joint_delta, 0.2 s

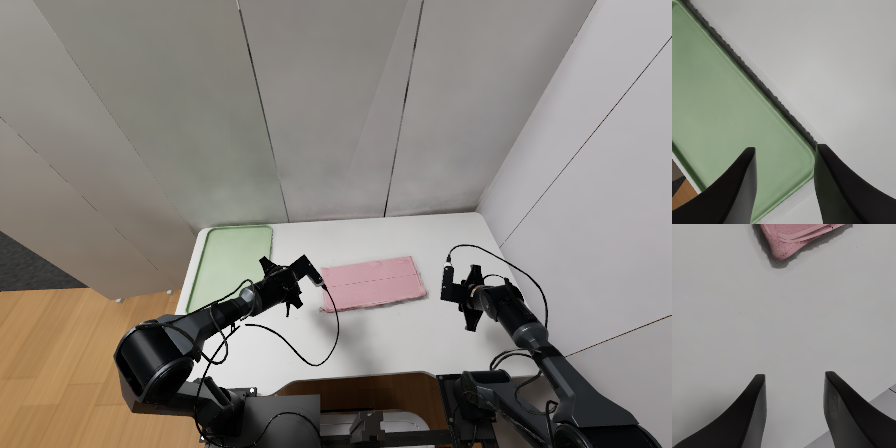R joints 0 59 -30 -12 40 -67, 219 -332 170, 42 -11 -90, 87 -24 44, 33. L joints -43 89 -52 40 52 -17, 294 178 172, 48 22 -85, -64 -58 -51, 33. Camera -88 29 911, 62 -2 -79, -5 -100 -1

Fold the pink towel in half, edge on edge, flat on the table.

done
